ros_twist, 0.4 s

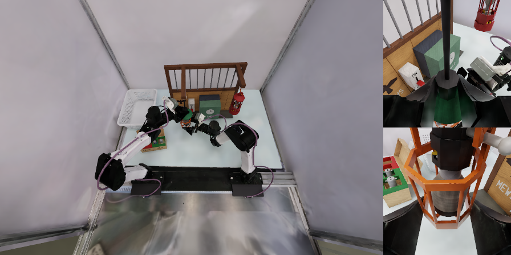R 322 67 151, 36 93 12, 93 -37 8, 64. L 321 62 301, 59 -81 0, -81 -59 -3, 30. Camera -180 7 961, 50 2 -86, 1 -100 -2

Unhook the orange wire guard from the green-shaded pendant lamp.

right_twist: {linear: {x: -0.009, y: -0.006, z: 0.006}, angular: {x: -0.06, y: 0.10, z: 0.03}}
right_gripper: {position: 0.023}
left_twist: {linear: {x: 0.000, y: 0.000, z: 0.000}, angular: {x: 0.00, y: 0.00, z: 0.00}}
left_gripper: {position: 0.000}
